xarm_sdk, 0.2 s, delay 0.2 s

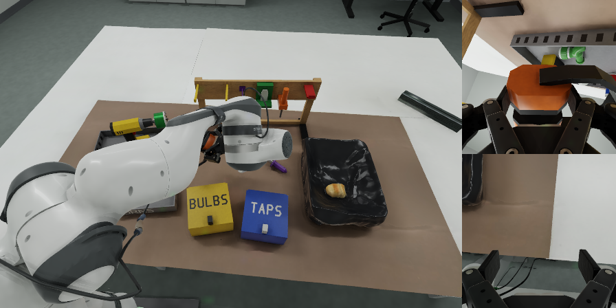R 279 -697 380, 18 1 -98, 8 -100 0, 88. L 537 155 198, 40 73 -55, -92 29 -28, 71. Camera 17 7 866, 58 7 -81, 10 -100 -1
right.set_servo_cartesian([279.3, -697.4, 380.1, 179.8, -10.4, 4.8])
right.set_gripper_position(850)
left.set_servo_cartesian([537.5, 154.5, 198.2, -153.5, 51.8, -86.0])
left.set_gripper_position(688)

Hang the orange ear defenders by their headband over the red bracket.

right.set_servo_cartesian([279.1, -697.5, 380.1, 179.8, -10.4, 4.7])
left.set_servo_cartesian([585.1, 56.8, 211.9, -200.6, 70.2, -161.3])
left.set_gripper_position(293)
